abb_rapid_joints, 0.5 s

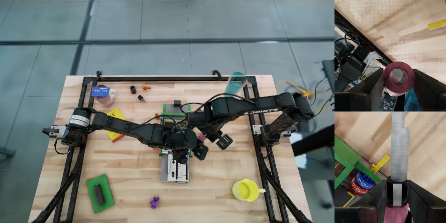R joints 3 97 84 -77 -1 141, -15 -152 159, -2 2 -100, -76 -65 0, 20. L joints -10 124 99 -20 -17 125, -38 -120 155, 19 -74 -64, 65 58 -48, 30. Camera -262 10 937, 42 0 -91, 0 -100 -1
T_ROB_R: MoveAbsJ [3.4,97.4,84.5,-77.4,-0.8,141.3], vmax, fine, tool0;
T_ROB_R: g_MoveTo 19.8;
T_ROB_L: MoveAbsJ [-10.2,123.7,99.5,-19.6,-17.4,125.3], vmax, fine, tool0;
T_ROB_L: g_MoveTo 29.6;

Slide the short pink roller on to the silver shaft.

T_ROB_R: MoveAbsJ [3.4,97.1,84.2,-77.1,-0.9,141.0], vmax, fine, tool0;
T_ROB_R: g_MoveTo 0.0;
T_ROB_L: MoveAbsJ [-10.2,123.8,99.5,-19.5,-17.4,125.4], vmax, fine, tool0;
T_ROB_L: g_MoveTo 43.9;
